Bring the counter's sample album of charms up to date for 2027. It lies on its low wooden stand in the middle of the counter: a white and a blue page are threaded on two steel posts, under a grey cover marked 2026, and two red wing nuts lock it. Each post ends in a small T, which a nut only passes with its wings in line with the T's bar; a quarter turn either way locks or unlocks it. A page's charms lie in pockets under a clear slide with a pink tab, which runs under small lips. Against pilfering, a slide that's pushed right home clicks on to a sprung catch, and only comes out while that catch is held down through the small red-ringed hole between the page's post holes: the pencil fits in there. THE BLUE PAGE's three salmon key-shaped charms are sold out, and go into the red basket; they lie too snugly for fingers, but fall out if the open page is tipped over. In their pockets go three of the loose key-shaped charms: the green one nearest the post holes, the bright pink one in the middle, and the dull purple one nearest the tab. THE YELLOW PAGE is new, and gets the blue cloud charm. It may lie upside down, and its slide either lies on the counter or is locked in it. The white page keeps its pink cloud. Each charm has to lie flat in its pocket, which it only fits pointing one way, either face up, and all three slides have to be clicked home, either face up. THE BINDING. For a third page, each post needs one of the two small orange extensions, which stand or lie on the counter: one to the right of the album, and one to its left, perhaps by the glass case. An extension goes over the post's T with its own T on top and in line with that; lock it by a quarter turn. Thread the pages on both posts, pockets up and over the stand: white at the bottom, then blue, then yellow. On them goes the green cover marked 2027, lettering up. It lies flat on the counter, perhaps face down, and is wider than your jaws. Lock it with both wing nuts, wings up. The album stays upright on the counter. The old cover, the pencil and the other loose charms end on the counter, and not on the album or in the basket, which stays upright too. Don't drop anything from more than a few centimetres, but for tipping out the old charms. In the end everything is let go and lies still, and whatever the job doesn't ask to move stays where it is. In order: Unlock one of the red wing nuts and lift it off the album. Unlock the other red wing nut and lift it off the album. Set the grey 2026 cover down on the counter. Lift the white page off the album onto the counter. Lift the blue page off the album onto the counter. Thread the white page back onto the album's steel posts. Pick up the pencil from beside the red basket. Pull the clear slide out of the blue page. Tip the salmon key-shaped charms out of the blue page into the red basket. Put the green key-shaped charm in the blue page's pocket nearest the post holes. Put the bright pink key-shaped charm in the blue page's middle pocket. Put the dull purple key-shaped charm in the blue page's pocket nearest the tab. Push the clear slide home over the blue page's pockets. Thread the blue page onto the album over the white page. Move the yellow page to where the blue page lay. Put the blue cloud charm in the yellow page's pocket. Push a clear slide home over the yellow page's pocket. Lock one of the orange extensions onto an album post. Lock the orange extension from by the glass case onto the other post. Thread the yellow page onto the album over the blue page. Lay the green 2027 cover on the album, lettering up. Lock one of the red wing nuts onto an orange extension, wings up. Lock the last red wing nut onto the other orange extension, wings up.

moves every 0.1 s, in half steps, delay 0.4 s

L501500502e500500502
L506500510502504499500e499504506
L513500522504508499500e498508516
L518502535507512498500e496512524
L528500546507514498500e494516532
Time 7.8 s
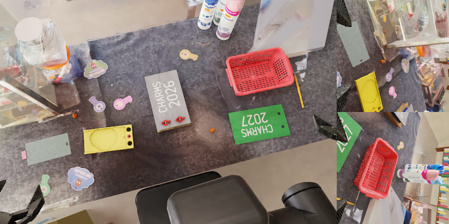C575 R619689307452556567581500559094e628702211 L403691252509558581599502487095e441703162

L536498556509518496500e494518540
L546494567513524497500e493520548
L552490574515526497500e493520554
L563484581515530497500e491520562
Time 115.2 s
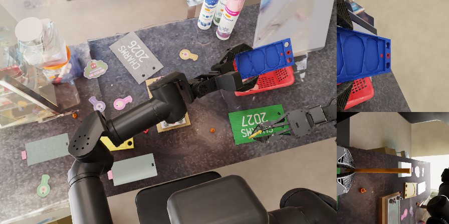C575 R574711284415548479476500597006e654667216 L579695344587521545531548418088e452676264

L419530394479504503490
L419526394481504504490
L417524393479502503490
L417520393479502503490
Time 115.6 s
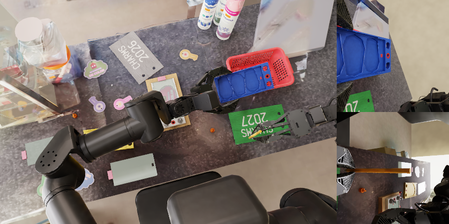C575 R574711284415548479476500597006e654667216 L562701325587528541530536411088e433677253

L417518393479504503490
L417520393478504505490
L417520393478502505490
L423538401481502504490
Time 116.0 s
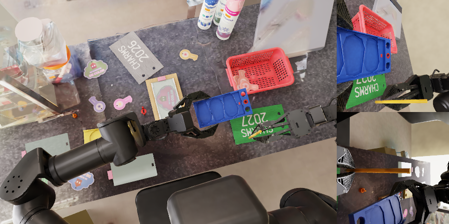C575 R574711284415548479476500597006e654667216 L545706304587536535528523407088e416673237

L428556406481502502490
L446570427483500502490
L462572445487500501490
L479572466492500500490
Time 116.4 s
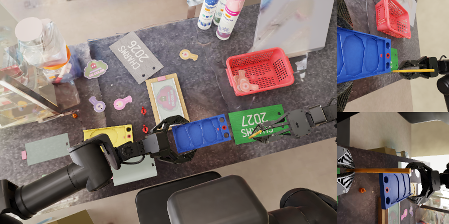C575 R574711284415548479476500597006e654667216 L527710284586543527525510404088e404665217

L488574481494500501490
L499554487
L500540490
L502530492
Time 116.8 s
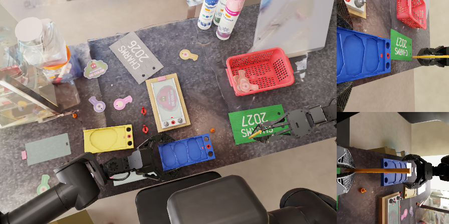C575 R574711284415548479476500597006e654667216 L517723271586546523524503403088e400662204

L501528494
L503516495
L503506495
L501500496
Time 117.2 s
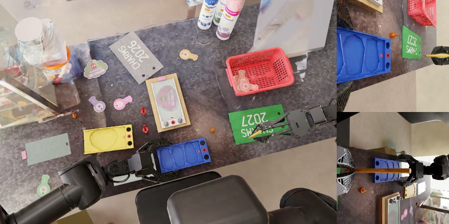C575 R574711284415548479476500597006e654667216 L516733270586547522524501403088e401665204

L501500496
L501502496
L501502496
L501500496
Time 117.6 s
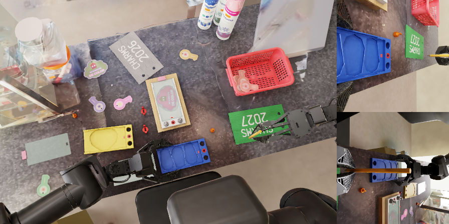C575 R574711284415548479476500597006e654667216 L516735270586547522524501403088e402667204

L501500494
L501502494
L501502494
L501500494
L501500494
L501500496
L503502495498500500514
L503502495498500500507
L501500494498500500506
L501500494
L501502494
L501502496
L501502496
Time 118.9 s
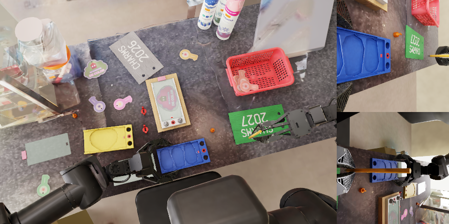C575 R574711284415548479476500597006e654667216 L516735270586547522525501403092e402667204

L501502496
L501502496
L501502496
L501500496
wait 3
L501476496
L500452498
L480446499501494504464
L460452494500488510464
L423464485495476519468
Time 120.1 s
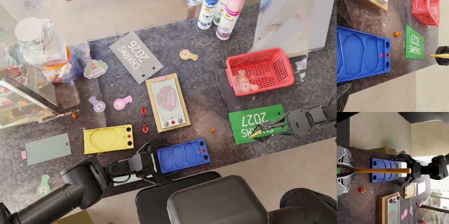C575 R574711284415548479476500597006e654667216 L516735269586547522525500403094e401666204

L398470481492468525482
L382480478490464526495
L378486477489464528500
L374492476485464527500
